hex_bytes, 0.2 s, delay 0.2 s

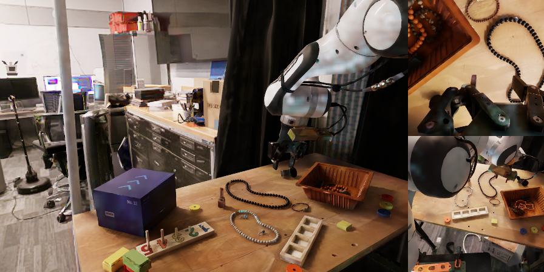R 275 354 906, -11 99 13, -96 -7 -27, 56. Camera 466, -1 25 97, 100 3 0

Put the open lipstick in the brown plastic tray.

7EA9798177BF7A86D551D
